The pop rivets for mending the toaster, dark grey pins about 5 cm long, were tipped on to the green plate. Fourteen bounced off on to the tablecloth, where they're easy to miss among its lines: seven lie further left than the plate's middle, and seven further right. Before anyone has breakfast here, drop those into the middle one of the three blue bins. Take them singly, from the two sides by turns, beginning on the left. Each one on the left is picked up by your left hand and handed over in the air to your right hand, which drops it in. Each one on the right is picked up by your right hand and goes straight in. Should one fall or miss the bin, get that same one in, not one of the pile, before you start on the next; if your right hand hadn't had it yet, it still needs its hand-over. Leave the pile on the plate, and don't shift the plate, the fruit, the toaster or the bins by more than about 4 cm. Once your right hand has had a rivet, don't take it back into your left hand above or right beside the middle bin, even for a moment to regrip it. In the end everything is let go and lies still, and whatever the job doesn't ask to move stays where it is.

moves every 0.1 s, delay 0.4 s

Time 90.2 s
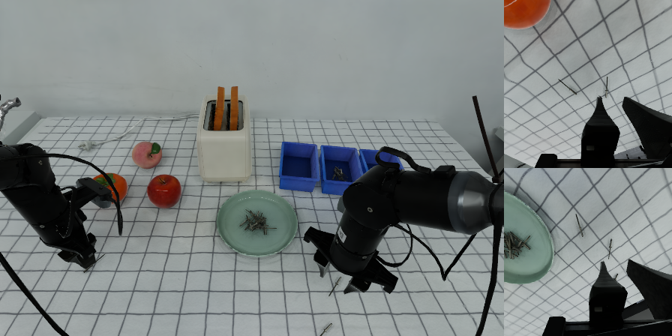C542 R545620304500600499578500437037 L428622315502600496583496445038

R503507493496501498500
R502506494497501499500
R502505495
R501503497
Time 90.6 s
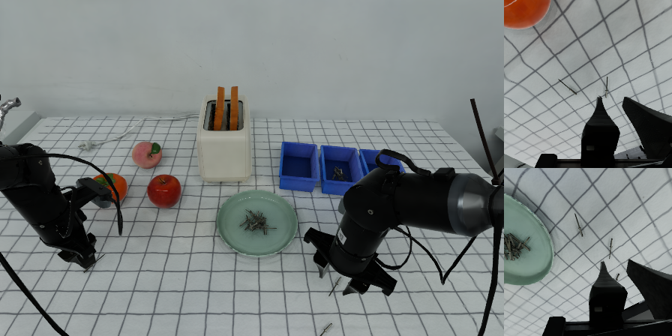C542 R545620304499600500577500436037 L428622315502600496583496445038

hold
hold
hold
hold
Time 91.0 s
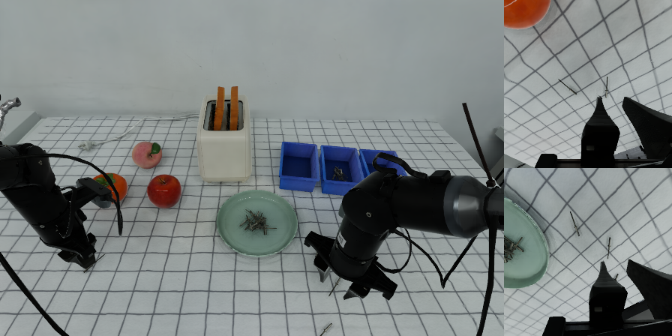C542 R546622303500600497576498436037 L428622315502600496583496445038

R499505502500500500484
R499510503500501500484
R498517503500502500492
R498521504
R498519504
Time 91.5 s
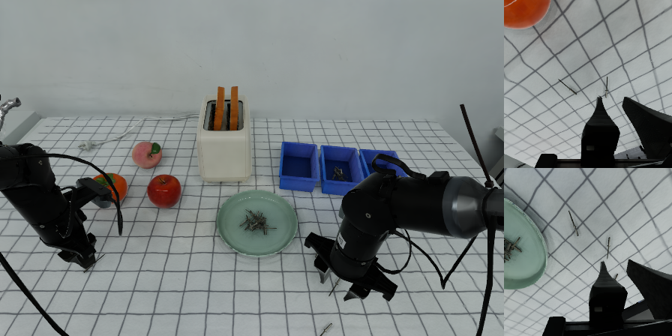C542 R546622303501600497576497436030 L428622315502600496583496445038

R499514503
R499511502
R500509502
R500506502500501500478
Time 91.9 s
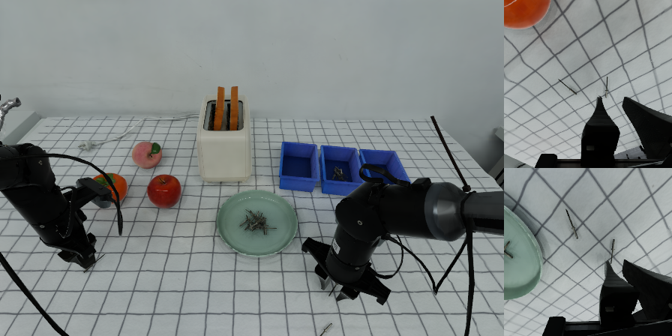C542 R545629303501600496575497434022 L428622315502600496583496445038

R500504501500501500478
R502504499499501499492
R503504498
R503504498
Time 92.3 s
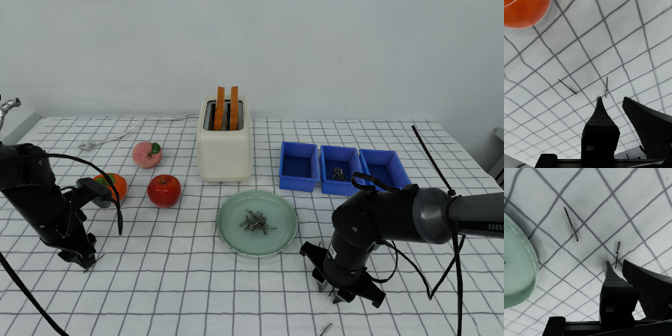C542 R544631304500600498575499434008 L428622315502600496583496445038

R503504498
R504492500500498499500
R504480502501497498500
R511461520504490497500
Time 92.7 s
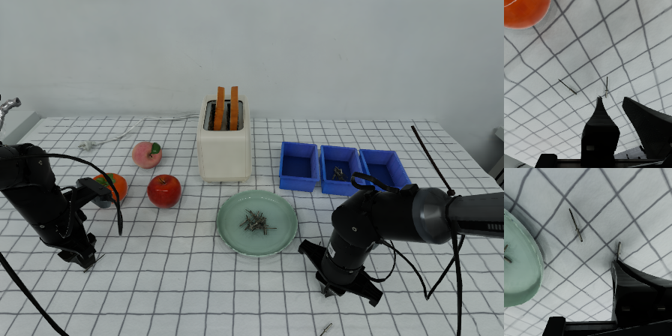C542 R544631305499600498575499434001 L428622315502600496583496445038

R515444541508483497500
R522445564511477497500
R529453575512475496500
R532465581512475495500
R534475583512475494500
R534484584512474494500
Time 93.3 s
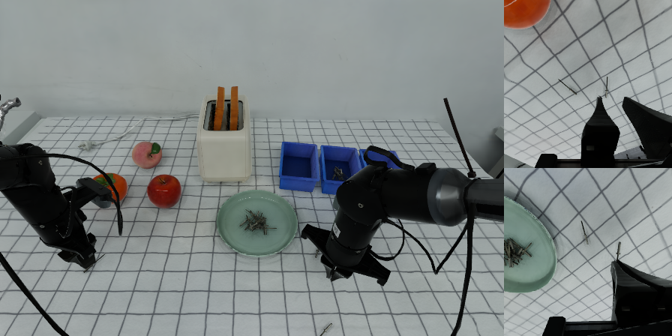C542 R547618314501600503583501444001 L428622315502600496583496445038

R534487585512474494500
R533494586512474494500
R531499586512475495500
R525512576511478496500
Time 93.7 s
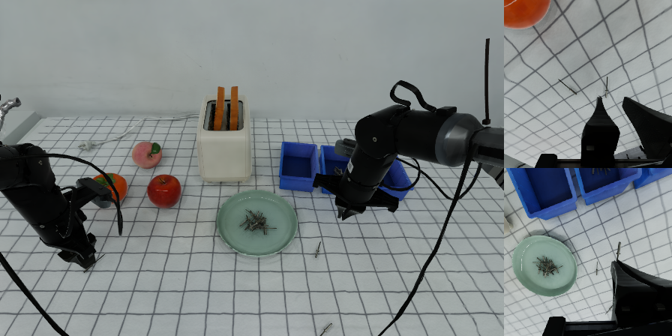C542 R555610341501599516595504469001 L428622315502600496583496445038

R520522566511481497500
R512522544508487498500
R506517529507492499500
R503504516505496500500
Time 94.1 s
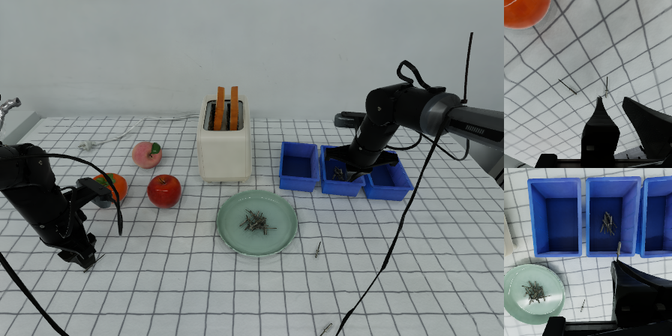C542 R565613368501597526600500496001 L428622315502600496583496445038

R502495512505498500500
R502490509504499500500
R503490509504499500500
R503490509504500500500
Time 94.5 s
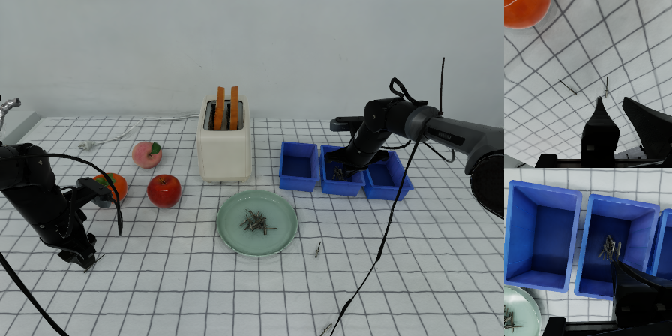C542 R568623377499596529600499507001 L428622315502600496583496445038

R503491508504500500500
R503493506
R502495504
R501496502
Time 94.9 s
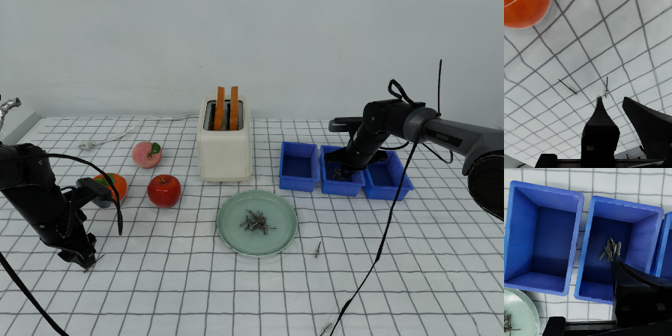C542 R568622378499595530600499508001 L428622315502600496583496445038

R500496501
R500497501
R500497501
R500497500
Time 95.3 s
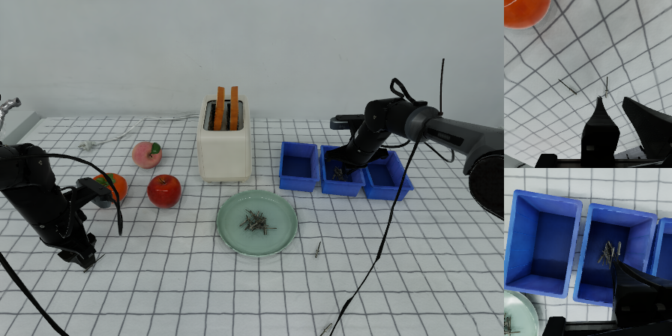C542 R568622379499595532600499508001 L428622315502600496583496445038

R500498500
hold
hold
hold
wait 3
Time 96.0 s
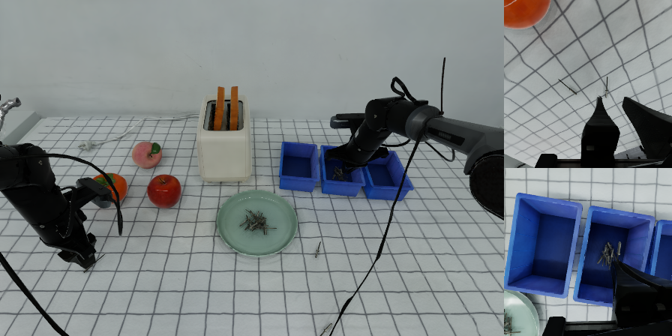C542 R568621379498595533600499508001 L428622315502600496583496445038

hold
R500500500499500500520 L503504505500499500485
R500499500499500500520 L505508510500498500485
R499490494499500502512 L508515517501496501493
R498482487498500503500 L511518523502496501500
R492471465495500509500 L509516522503497501500
R486465446493501515500 L506512518502498501500
R479471430491501520519 L503509513
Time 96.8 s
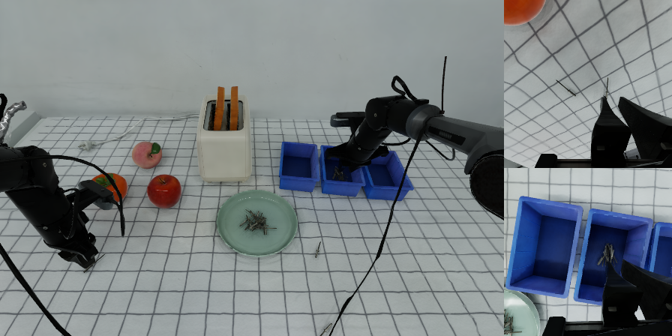C542 R568620380498594533600499508019 L429626316502600494584495447023

R475477423490501522519 L502507510
R473486420490500523508 L502504508502500500477
R472490419490500523500 L502504506502500500477
R471493420491501523500 L502504504501500500492
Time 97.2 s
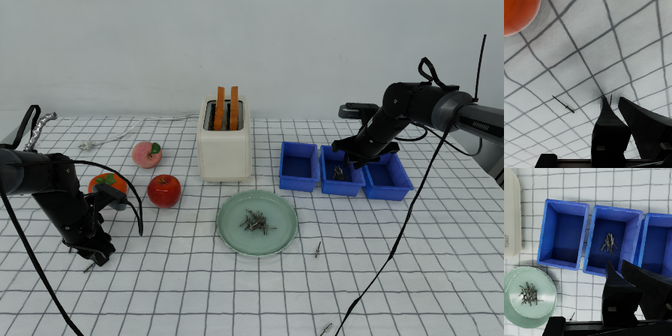C542 R565607366486594530599513507029 L431631320501600494586496449023

R470493421491501523500 L502504503
R470494422491501523500 L507494502500499498500
R470493422492501524500 L511483501499499496500
R468495421491501524500 L536471495496496489500
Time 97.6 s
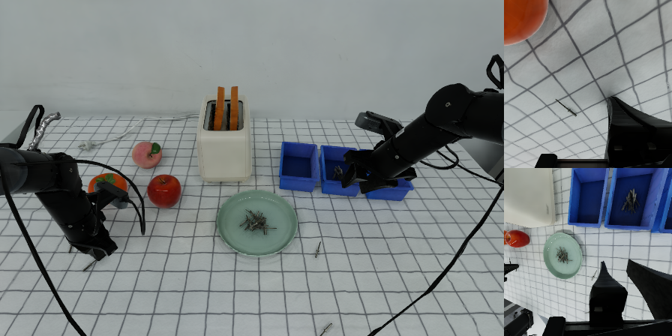C542 R557601339462590521592538503037 L431631321501600496586497449000

R467496421491501524500 L559460490495494482500
R464499429491500522500 L578460485493493478500
R463502436491499520500 L586465483493492476500
R468505457493498515500 L590472482492491475500
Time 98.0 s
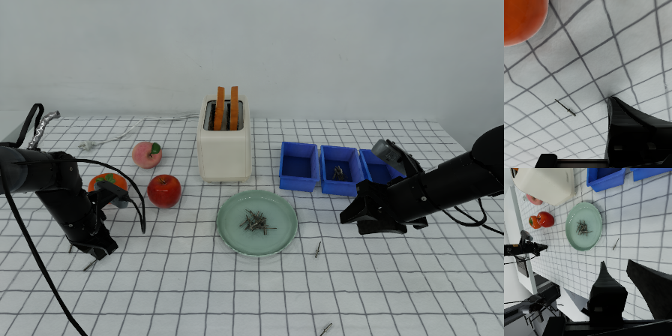C542 R548598314441579517580560497037 L433629321504600494586494450001

R475507475495499511500 L591475481492491475500
R485506490498500506500 L591478479491491474500
R493504495498500503500 L591479477490491474500
R496504495 L591479477490491474500
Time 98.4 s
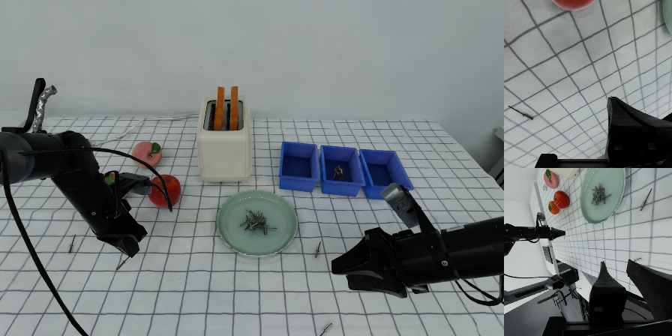C542 R538598293425565511565576490037 L458619316528595488586470459001

R497504495497499501500 L590479479491491475500
R498504494497499501500 L590479481492491475500
R498505494497499500500 L589480482492490475500
R498504495 L582483484492491477500
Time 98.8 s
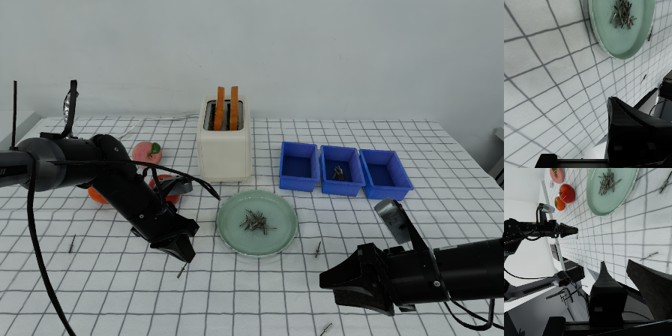C542 R535598292423562513561579490037 L487613309553583483578444471001

R498503497 L574485485493492479500
R500502499 L554488490495494484500
L538490493496496489500
L521493497498498493500
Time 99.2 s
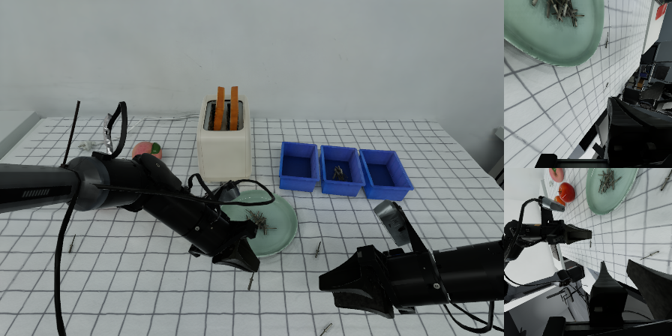C542 R534598291422562512561579490037 L516608303574565483563424484000

L511495499500499496500
L506495500
L505495500
L504495499
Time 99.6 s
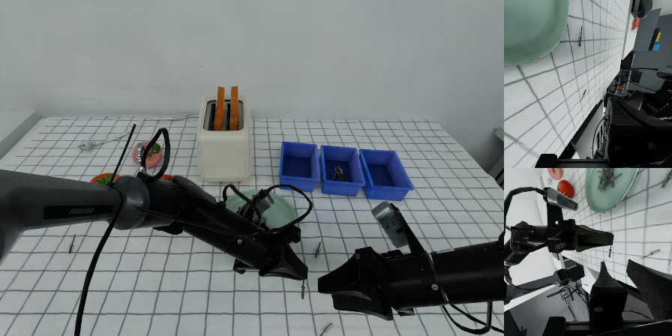C542 R534599291422562511561578489037 L530606300583554484553416492000

L504495499
L503496499
L502497500
L501497500
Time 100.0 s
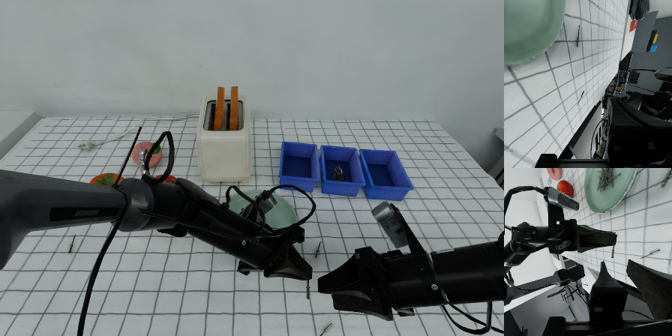C542 R534599291422562511561578489037 L531606300583553485552415492001

L501498500
hold
hold
hold
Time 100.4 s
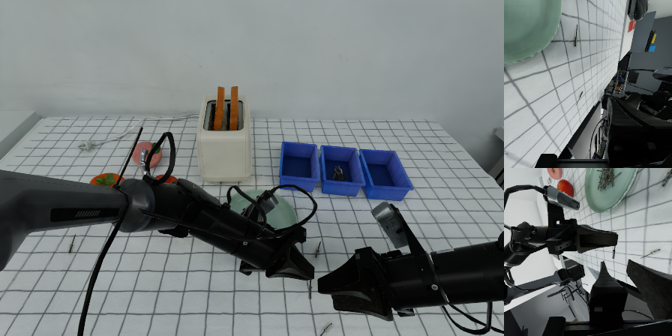C542 R534599290422562511561578489037 L531605300584552485552415491001

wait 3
R493507501500500500490
R486515502500500500490
R482519504501500500487
R482519507502501500492
R488513507502502500494
R493508506
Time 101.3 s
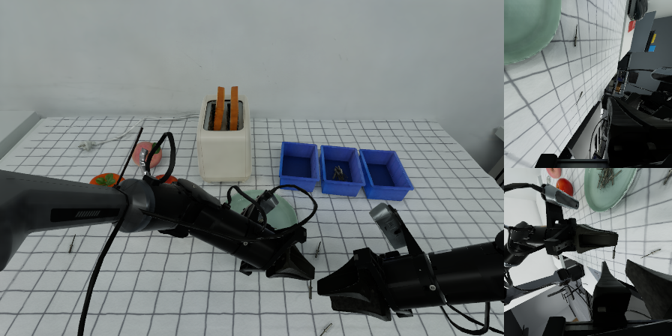C542 R532601290422562509561578488028 L531605300584552485552415491001

R497504504502501500481
R499503502501501500482
R500502501501501499495
hold
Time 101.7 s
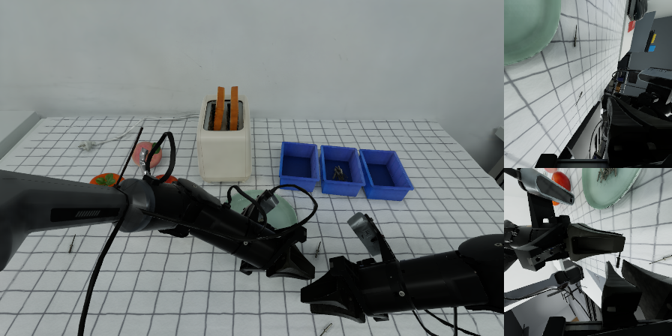C542 R528606291422562509561579488018 L531605300584552485551415491001

hold
hold
L500499499499500500520
L499499499499500500520
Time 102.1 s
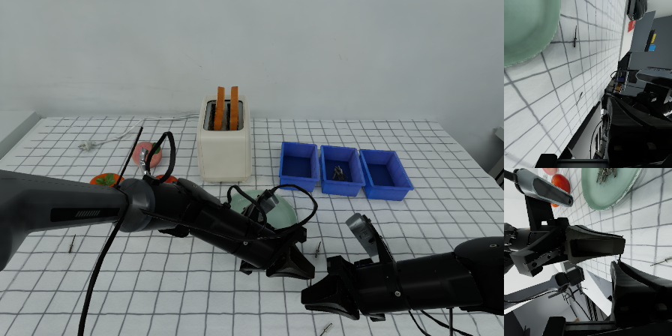C542 R527606292422562510560579487003 L531605300584552485551415490000

R510497504502499498498 L488498502499499501512
R521493508501500497498 L476498505500499503500
R535490528503500491498 L449501510500497510500
R543487546505499485498 L427506513499495517500
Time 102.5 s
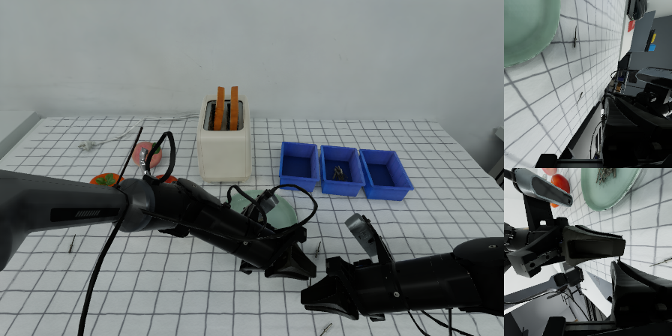C542 R527607292423562511562578489002 L531605300584552484551415491019

R545488563507498481498 L413511515498494522518
R544494570506498478498 L409514515498493524518
R539499574506499477498 L408517515498493525509
R537500576506500477498 L408517515498493525500
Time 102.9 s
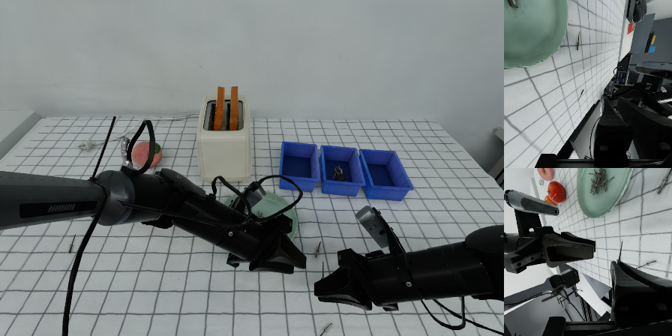C542 R536605299428569513568573492002 L520602304581557487556418492020

R535501578506500477498 L409516517499493524500
R535501579506501477498 L409514519499494524500
R536503579506501476498 L409513519500494524500
R536505579507502476498 L409514519499493524500
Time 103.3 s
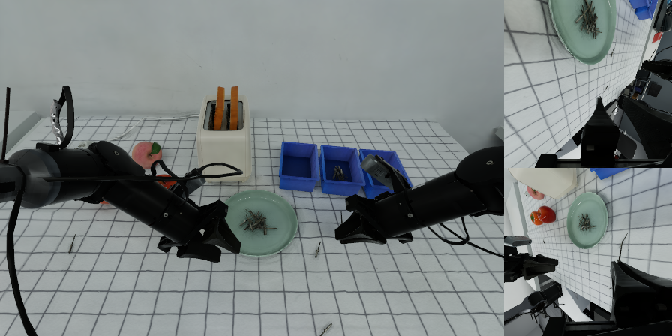C542 R548604324447583517584554501002 L491605309565575492575434499038

R536510579507502476498 L408516518498493524500
R535514578508501477498 L408517518498492524500
R530522568507501479498 L408519518498493524500
R525529557506501482498 L408521518498493524500
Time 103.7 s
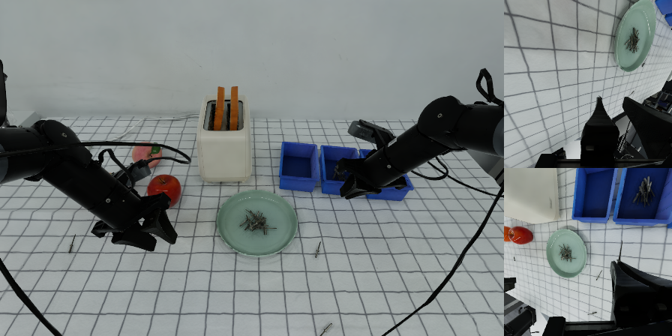C542 R557606350469592523595530506002 L462607316545589497589455504038

R516526538504502488498 L416525517499493522500
R510520524503502493498 L424528516500493520500
R505507514503502497498 L446528513501495516500
R503497510504502499498 L464525509501497512500
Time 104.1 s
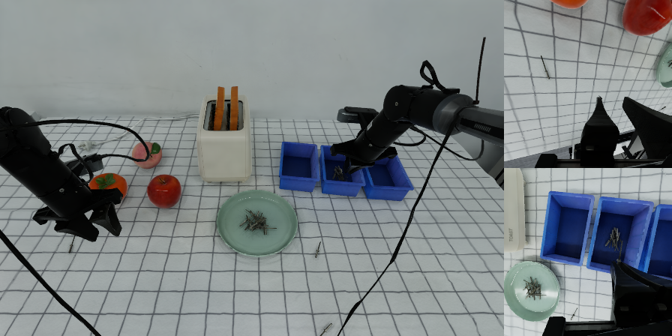C542 R566615374492595530599506510002 L434612322522597497597478512038

R503492508504502500498 L479517506501498507500
R503491508504502500498 L488511504501499504500
R503492507503502500498 L492508502
R503492507503502500498 L493506501
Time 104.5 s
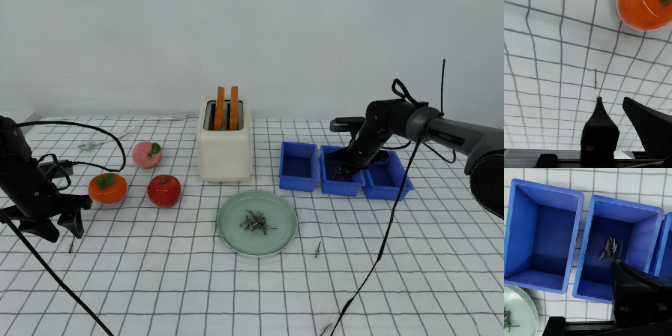C542 R568623377497596529600500510002 L416620325506600496598495518038

R502493506503502500498 L493506501
R502495503 L493507501
R501497502 L494506500
R501498501 L496504499
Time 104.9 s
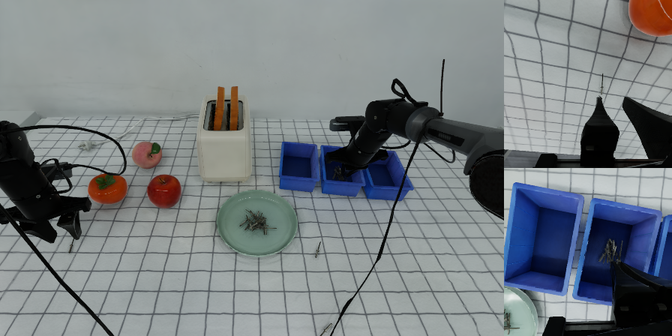C542 R568622378498595531600500509002 L415621326504600497598497519038

R500498500 L498503498
R500498500 L499501498
L500501499
hold
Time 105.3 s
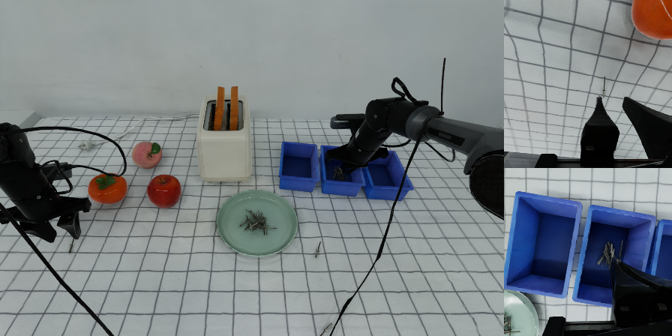C542 R568621379498595532600499508002 L414622326502600498598498519038

hold
hold
hold
hold
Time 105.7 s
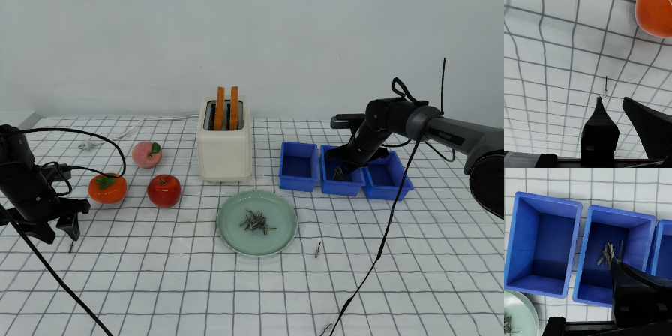C542 R568621379498595532600499508002 L413622326502600497598498519038

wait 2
R500500500499500500518
R500499500499500500518
R499488496501501500512
R499478490502502501500
R491464470500507503500
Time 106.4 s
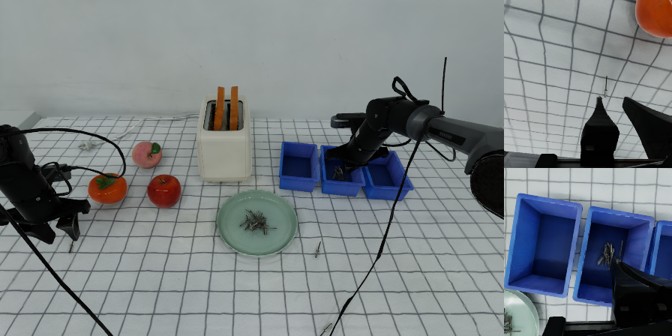C542 R568621379498595533600499508007 L413622326502600497598498519038

R482456452498511504500
R470466433493514505518
R464480421490516506518
R462498416486517505509
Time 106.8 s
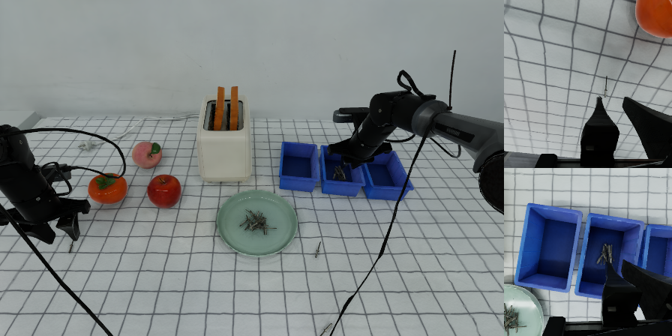C542 R568613377498593536600501505019 L413622326502600497598498519038

R462509414483517505500
R464522417480517503500
R466532419479517502500
R474546435478516500500
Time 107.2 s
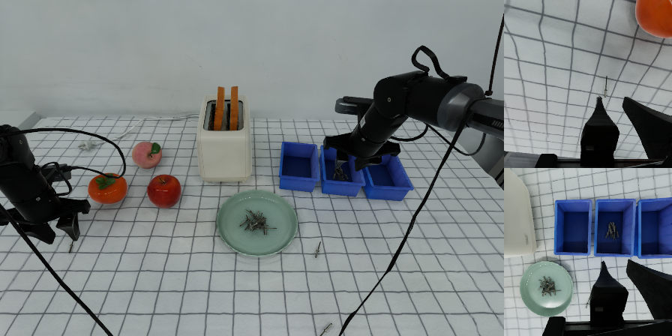C542 R556601355497595531599507488037 L413622326502600497598498519038

R481555448478515499500
R491548468482511499500
R497541480485508498500
R500526489491505498500
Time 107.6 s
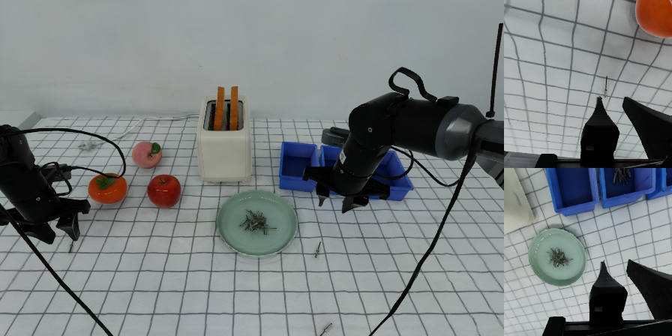C542 R544608331498599513595506470037 L413622326502600497598498519038

R501515493494503499500
R501509495496502499500
R501508495497501499500
R501508495497501499500
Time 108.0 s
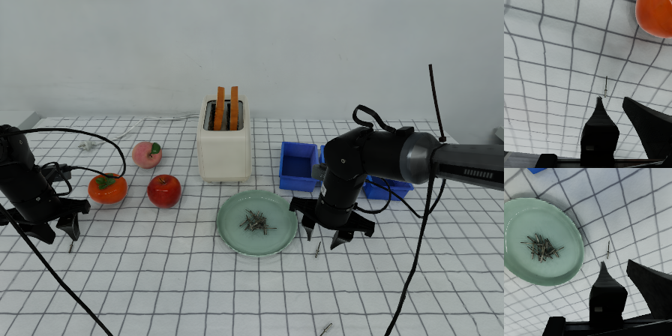C542 R542620324500600499592499461037 L413622326502600497598498519038

R501508495496501499500
R501507495497501499500
R501505496
R501502497
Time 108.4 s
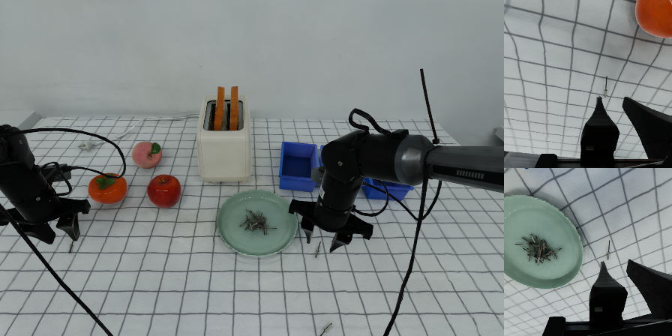C542 R542620324500600499592499460037 L413622326502600497598498519038

R501501498
R501501498
hold
hold
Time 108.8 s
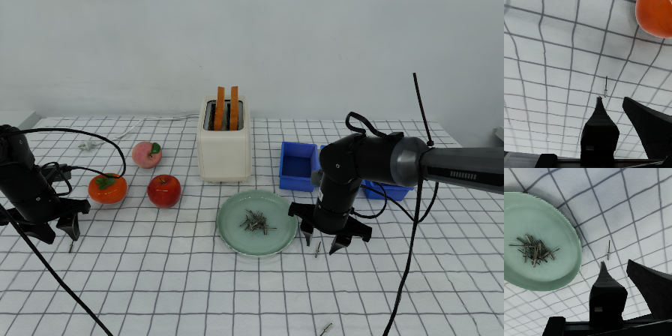C542 R542622323501600497591498460037 L413622326502600497598498519038

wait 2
R498505500500500500484
R497511500500500500484
R497518499500500500492
R496522500
R495519500
R496514501
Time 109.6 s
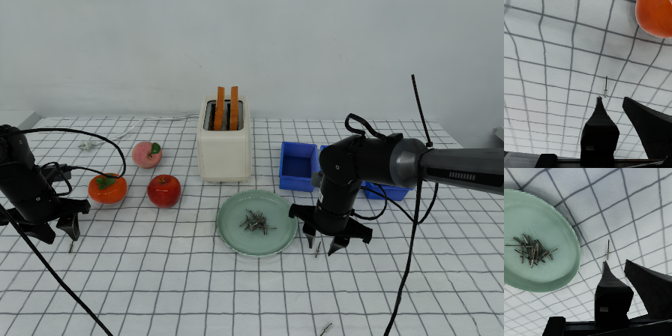C542 R542623322502600496591497459023 L413622326502600497598498519038

R497511501
R498509502
R498506501501499501478
R498505501501499501478
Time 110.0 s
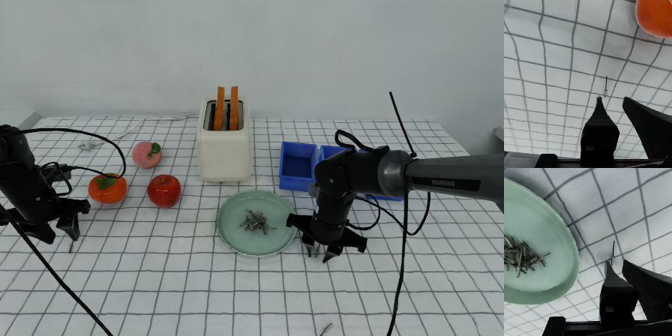C542 R542630322502600495591496459022 L413622326502600497598498519038

R500505499500499500492
R502505498
R502505498
R502504498
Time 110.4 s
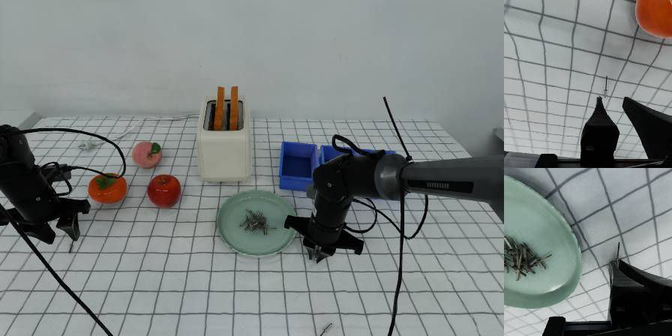C542 R541631323500600497591499459002 L413622326502600497598498519038

R503493501
R505483504501497499499
R514467523505491498499
R522452543510487498499
R532449564515483498499
R538453572516482498499
R541463575516481497499
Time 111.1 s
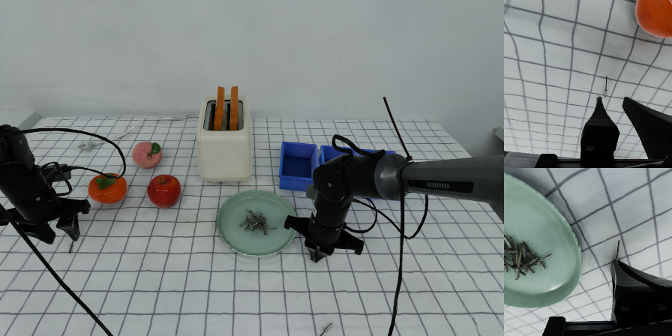C542 R542629323501600496592497461002 L413622326502600497598498519038

R542470576515481496499
R541481576515480496499
R541488577515480496499
R534502569514482496499
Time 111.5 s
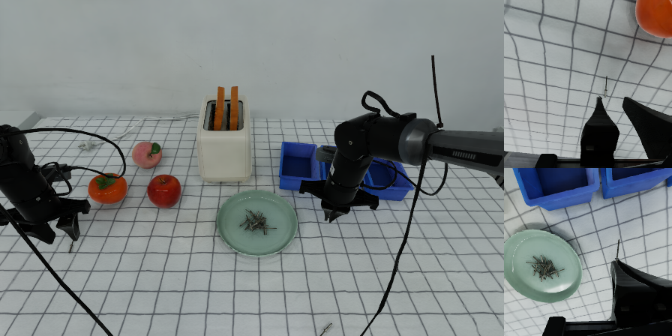C542 R552615345500599512597502478002 L413622326502600497598498519038

R526513563513485498499
R514515544510490499499
R506513529507494500499
R502502517505497500499
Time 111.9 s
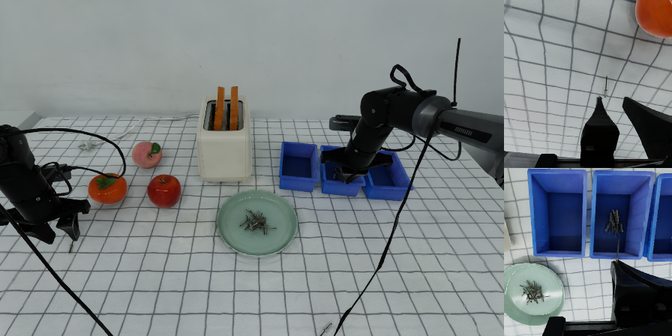C542 R565614368501597525600500499002 L413622326502600497598498519038

R500493512505498500499
R501488510505499500499
R501487509505499501499
R501487509505499501499
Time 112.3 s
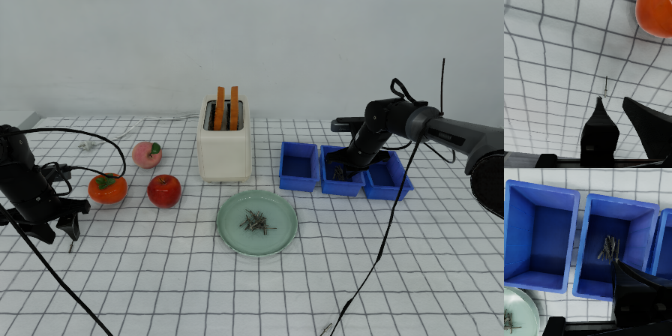C542 R568624377499596528600499507002 L413622326502600497598498519038

R501488509504499500499
R501489507504500500499
R500491505
R500495502
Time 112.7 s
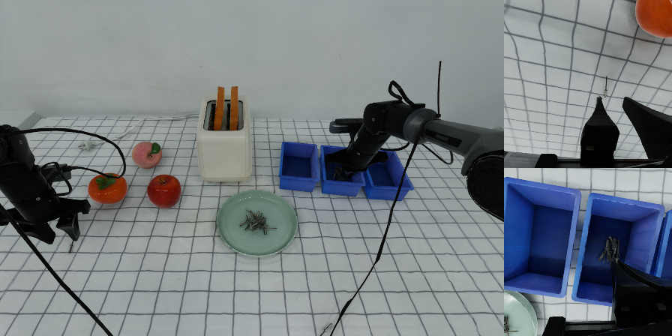C542 R568624377499596529600499508002 L413622326502600497598498519038

R500496501
R501496501
R501497500
R500499500
